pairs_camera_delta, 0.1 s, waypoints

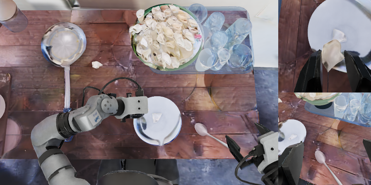R 269 104 612, -33 -62 71, 92 -37 10, 80. L 7 53 763, 65 9 76, 4 99 -16, 29. Camera 865, 0 -19 -98

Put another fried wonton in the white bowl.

R: position x=+0 y=+0 z=+0 | L: position x=+36 y=+30 z=+14 rotation rx=-0.9 ry=-2.1 rz=+7.0 grip=-3
